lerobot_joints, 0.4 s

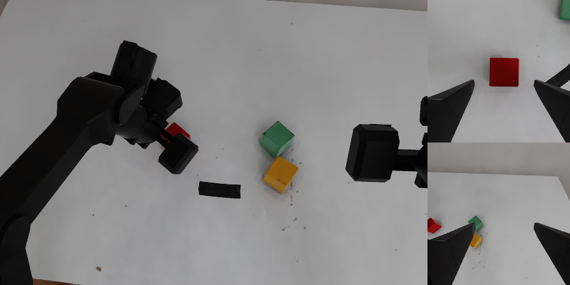R joints 0 74 82 -49 0 0, 361 -252 269, 75 -1 -66, -1 -100 0, 86. L joints -16 118 100 -52 10 23, 448 93 68, 27 -26 -93, -65 -76 2, 86. Camera 152 -9 660, 44 1 -90, 3 -100 0
{"right_j1.pos": -0.3, "right_j2.pos": 73.7, "right_j3.pos": 82.0, "right_j4.pos": -49.3, "right_j5.pos": 0.0, "right_j6.pos": 0.5, "right_grip.pos": 100, "left_j1.pos": -15.8, "left_j2.pos": 117.9, "left_j3.pos": 99.6, "left_j4.pos": -52.2, "left_j5.pos": 10.0, "left_j6.pos": 22.6, "left_grip.pos": 100}

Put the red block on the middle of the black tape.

{"right_j1.pos": -0.3, "right_j2.pos": 73.7, "right_j3.pos": 82.0, "right_j4.pos": -49.3, "right_j5.pos": 0.0, "right_j6.pos": 0.5, "right_grip.pos": 100, "left_j1.pos": -16.3, "left_j2.pos": 121.8, "left_j3.pos": 100.4, "left_j4.pos": -49.1, "left_j5.pos": 10.1, "left_j6.pos": 23.0, "left_grip.pos": 80}
